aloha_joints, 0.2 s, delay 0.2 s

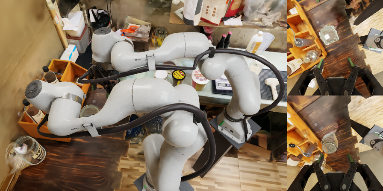R joints 37 39 22 -56 -1 101 125, 451 317 368, -9 25 -96, -94 -35 -1, 80. L joints 67 -24 -29 -128 -24 101 118, 391 494 366, 8 -21 -97, -94 -35 0, 80. Camera -187 540 1253, 46 -36 -82, -61 -79 0
[1.165, -0.416, -0.503, -2.231, -0.427, 1.762, 2.062, 0.93, 0.642, 0.673, 0.392, -0.975, -0.024, 1.764, 2.189, 0.94]

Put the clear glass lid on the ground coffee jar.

done
